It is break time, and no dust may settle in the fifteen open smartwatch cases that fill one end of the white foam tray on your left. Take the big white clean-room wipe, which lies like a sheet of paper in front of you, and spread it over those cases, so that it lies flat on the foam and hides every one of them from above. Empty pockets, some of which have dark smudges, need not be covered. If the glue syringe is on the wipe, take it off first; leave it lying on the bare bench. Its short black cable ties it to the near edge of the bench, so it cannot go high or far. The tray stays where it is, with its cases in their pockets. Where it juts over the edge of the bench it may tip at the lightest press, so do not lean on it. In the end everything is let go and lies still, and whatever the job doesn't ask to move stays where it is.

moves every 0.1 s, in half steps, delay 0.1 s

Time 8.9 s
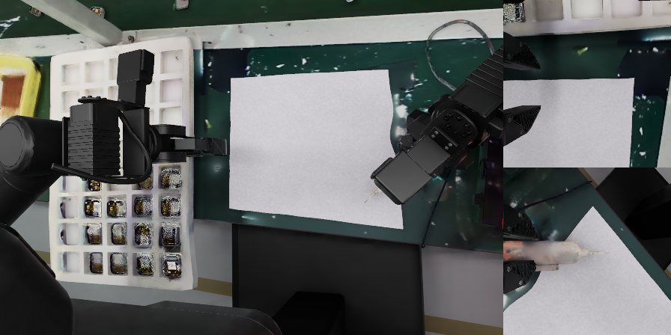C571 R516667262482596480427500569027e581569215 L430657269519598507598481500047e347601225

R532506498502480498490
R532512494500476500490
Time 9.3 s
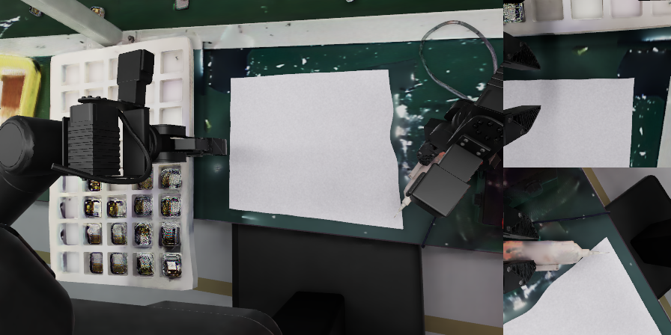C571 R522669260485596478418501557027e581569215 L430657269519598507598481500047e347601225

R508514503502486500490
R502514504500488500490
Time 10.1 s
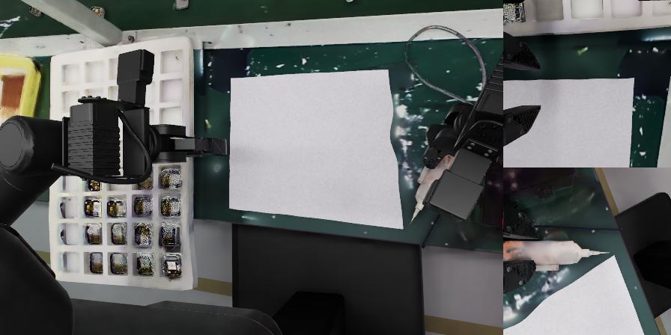C571 R524673260488596476411501546027e579575217 L430657269519598507598481500047e347601225

R500504504502498500523
R500500506502500500523
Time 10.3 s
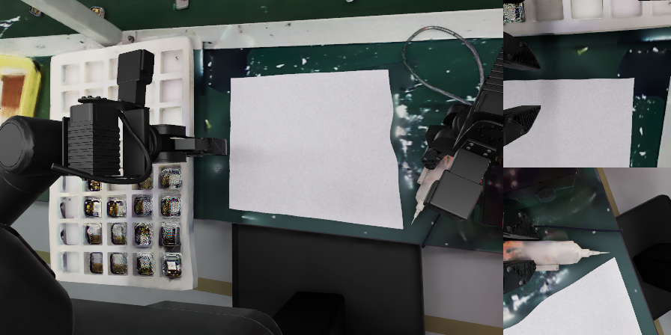C571 R523674260489596476410501544027e578576217 L430657269519598507598481500047e347601225

R502500504500500500520
R502498502500500500508
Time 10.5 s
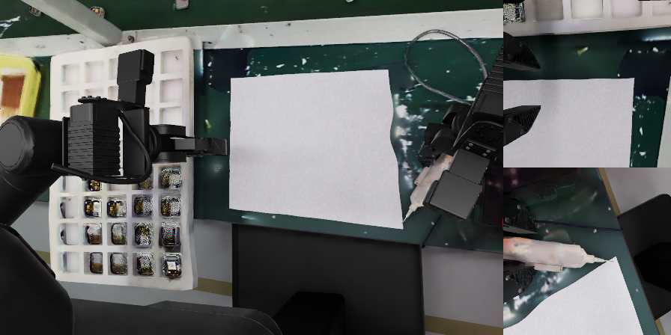C571 R523674260489597476410500544044e578576217 L430657269519598507598481500047e347601225

R502498504
R504500502
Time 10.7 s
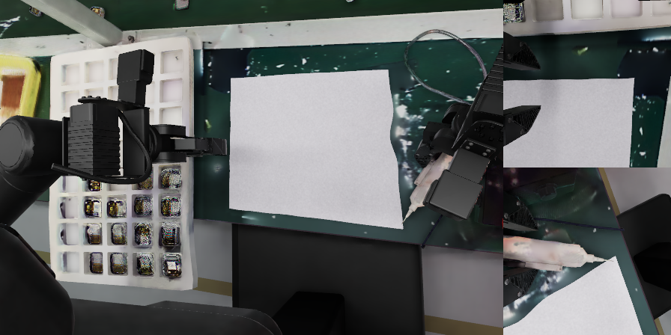C571 R523674260488596476410500544047e578576217 L430657269519598507598481500047e347601225

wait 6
R502490502 L500508502498500502500
R502478502 L502518504498500506500
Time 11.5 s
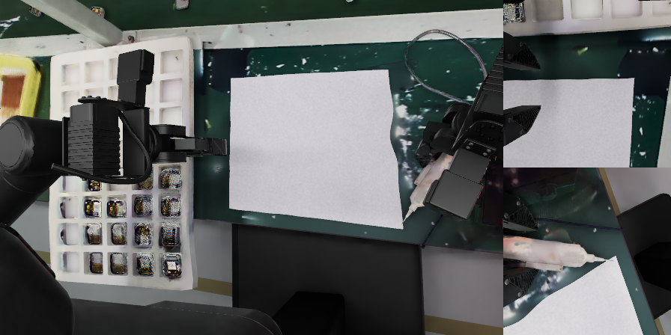C571 R523674260488596476410500544047e578575217 L430657269519598507598481500047e347601225

R502452506 L507538512495500514500
R500440506 L509548513493502520500e513480585
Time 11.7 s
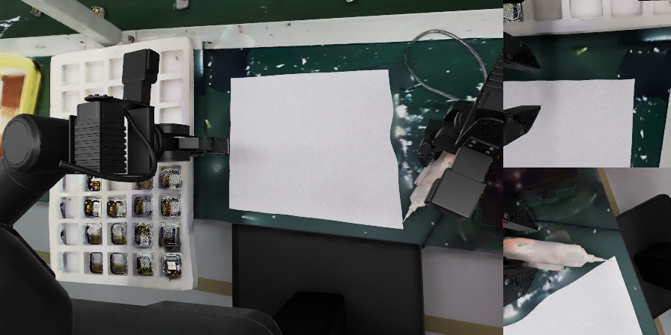C571 R524669261489596476410501545047e579572217 L431661270515599505599485501047e348601230

R496456504 L503534514495502516500e510480569
R490462503 L503526512497502510500
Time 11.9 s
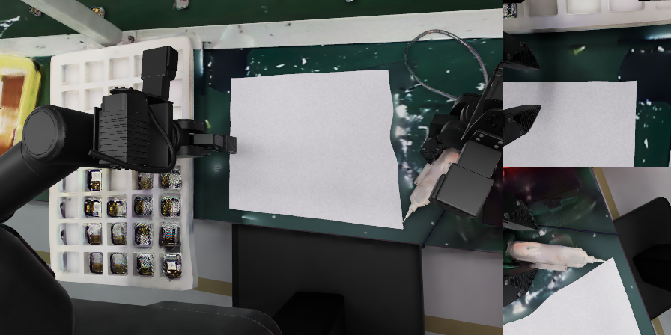C571 R525665261490597476410501545048e580569217 L432664271509600503600491501047e349600235

R490462501 L503528510499502508500
R492464502 L502526506499500508500
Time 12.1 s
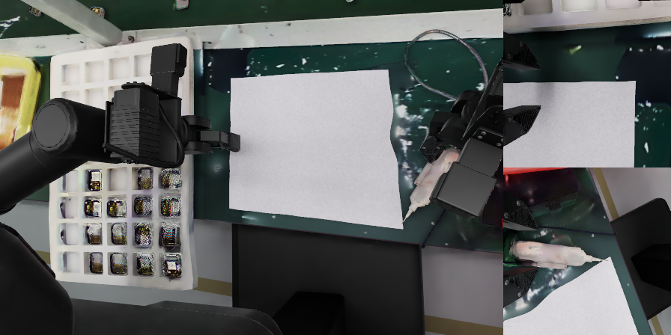C571 R525661262490597476410501545048e581566218 L432667272506600502600494500047e351600239

R492470501 L502522504497500508500e508488534
R492476501 L502516506498500506500e506484536
